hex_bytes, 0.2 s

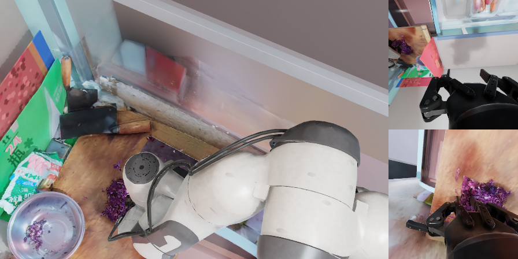R -100 1229 317, 0 100 0, -99 0 15, 38. L -255 851 -179, -45 87 21, -47 -3 -88, 88. Camera 1250, 0 91 41, 100 0 0

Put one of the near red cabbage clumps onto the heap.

8018028238187EF802828800800800800800800000
